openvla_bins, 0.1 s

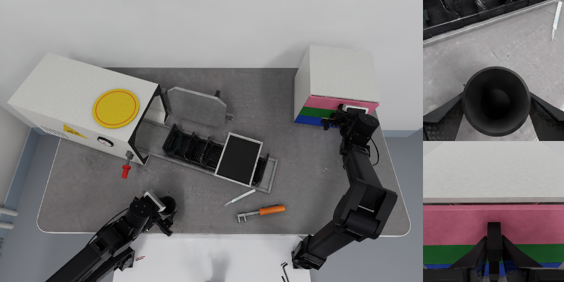R 481 -113 944, 13 -66 74, 99 12 -6, 14. L -153 226 876, 47 -17 87, 73 62 -28, 64. Camera 982, 0 -42 -91

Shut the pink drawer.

128 128 128 128 128 128 23 128 128 127 128 129 129 165
